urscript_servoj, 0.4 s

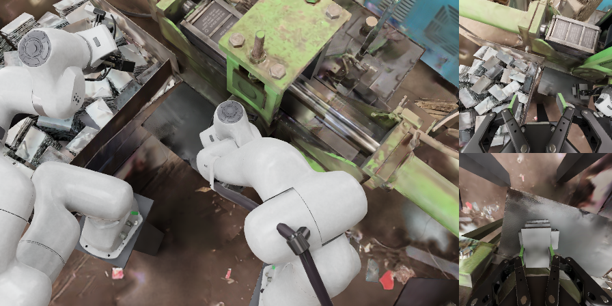R joints 56 8 -9 -147 2 155 -134, 312 21 61, 0 -1 -100, 0 100 -1, 54. L joints 5 -63 7 -161 0 125 10, 347 363 389, 47 -2 -88, 1 -100 3, 88. Camera -65 -118 1379, 27 10 -96, 36 -93 0
servoj([0.9726, 0.1465, -0.1600, -2.5585, 0.0374, 2.7006, -2.3399]) # right
rq_move(97) # right
servoj([0.0952, -1.0961, 0.1165, -2.8037, 0.0074, 2.1869, 0.1660]) # left
rq_move(0) # left

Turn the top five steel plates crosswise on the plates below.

servoj([0.9676, 0.1288, -0.1600, -2.5480, 0.0318, 2.6836, -2.3431]) # right
rq_move(216) # right
